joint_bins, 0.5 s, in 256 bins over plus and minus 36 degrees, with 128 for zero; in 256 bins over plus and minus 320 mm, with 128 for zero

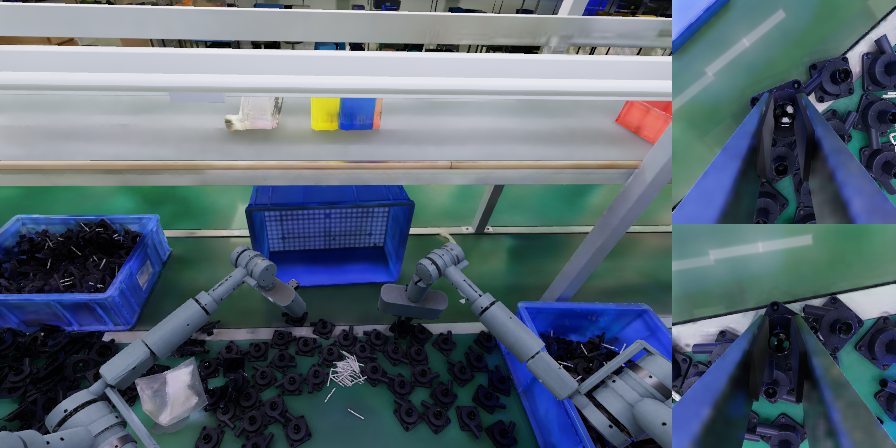R joints 150 -79 -138 -61 34 86 42, 584 -206 67, 24 -2 -97, -14 -99 -1, 17. L joints -122 -97 129 -71 -17 76 0, 603 100 75, 20 -29 -93, -63 -77 10, 16. Base. Camera 72 1 865, 76 -1 -65, 0 -100 2

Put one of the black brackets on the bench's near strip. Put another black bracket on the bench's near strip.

126 127 141 121 121 138 123 0 123 134 135 117 120 136 120 0 128 128 128
